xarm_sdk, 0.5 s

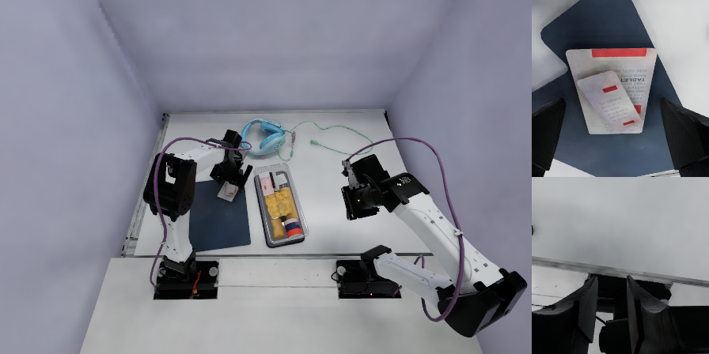R 154 -244 152, 29 6 -96, 21 -98 0, 29. L 341 183 18, 16 -7 -98, -38 -92 0, 95. Camera -114 37 846, 51 0 -86, 0 -100 0
right.set_servo_cartesian([154.0, -244.1, 151.7, 179.7, -17.1, 12.3])
right.set_gripper_position(255)
left.set_servo_cartesian([341.2, 182.8, 17.9, 179.8, -10.2, -22.4])
left.set_gripper_position(845)

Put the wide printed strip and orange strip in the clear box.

right.set_servo_cartesian([154.3, -243.9, 151.7, 179.8, -17.2, 12.3])
right.set_gripper_position(248)
left.set_servo_cartesian([342.4, 181.6, 13.1, 180.0, -10.6, -21.9])
left.set_gripper_position(689)
